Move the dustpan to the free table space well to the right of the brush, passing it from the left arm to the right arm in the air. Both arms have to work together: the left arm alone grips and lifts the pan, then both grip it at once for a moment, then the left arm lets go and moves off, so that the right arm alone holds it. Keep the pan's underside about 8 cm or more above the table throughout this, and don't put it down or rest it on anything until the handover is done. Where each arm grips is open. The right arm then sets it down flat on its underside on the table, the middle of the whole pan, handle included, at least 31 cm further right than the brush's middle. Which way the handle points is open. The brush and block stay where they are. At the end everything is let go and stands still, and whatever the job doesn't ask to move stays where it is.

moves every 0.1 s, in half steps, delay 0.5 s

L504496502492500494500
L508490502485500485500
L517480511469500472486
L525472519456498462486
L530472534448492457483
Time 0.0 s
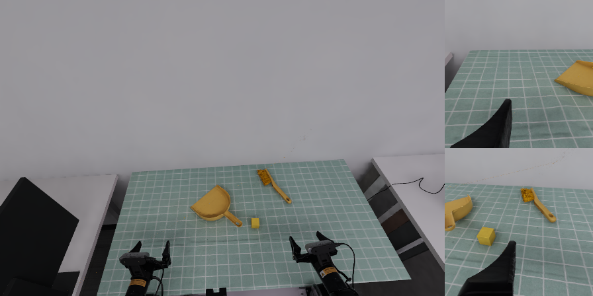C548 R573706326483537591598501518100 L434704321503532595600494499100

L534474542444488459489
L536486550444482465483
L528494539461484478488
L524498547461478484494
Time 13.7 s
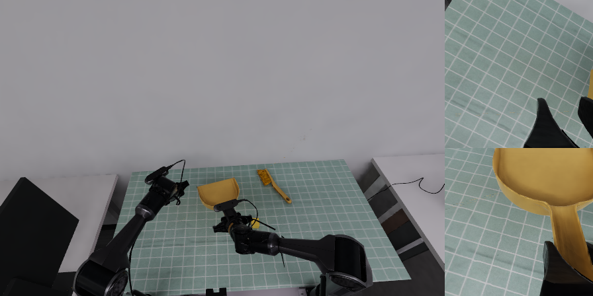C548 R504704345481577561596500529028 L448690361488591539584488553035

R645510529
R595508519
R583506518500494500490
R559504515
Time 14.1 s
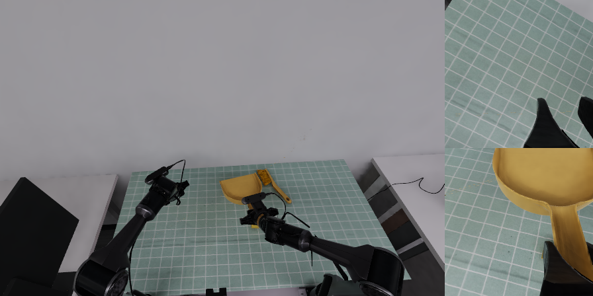C548 R530704351483577561596500527028 L448690361488591539584488553035

R579504522
R563504517
R591506524
R567508517
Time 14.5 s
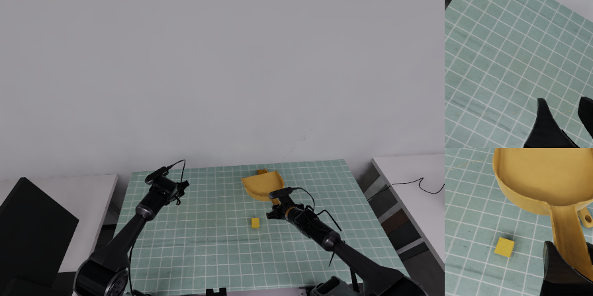C548 R553705356485579560596499526028 L448690361488591539584488553035

R593514523500498500490
R615512530
R644514537
R650514541502498500490
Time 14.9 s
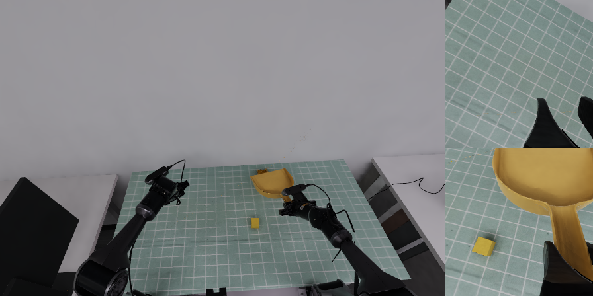C548 R566705359483578560596500527028 L448690361488591539584488553035

R650516539
R650520539500498500490
R650524537
R648528537
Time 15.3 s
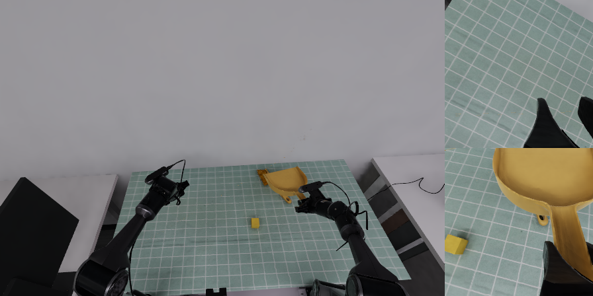C548 R583706363484578560596500526028 L448690361488591539584488553035

R648536537500500504490
R646542535
R633554531
R617562528
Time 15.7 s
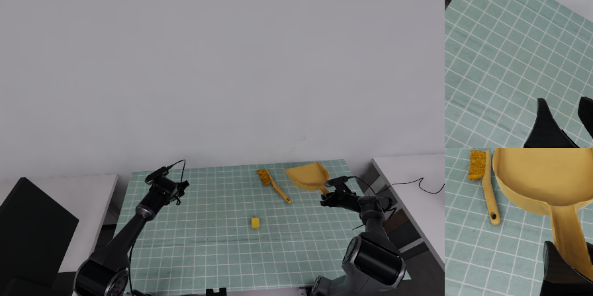C548 R610708370486578561597498526028 L448690361488591539584488553035

R583572520
R557580513498498502490
R528576505
R514568505
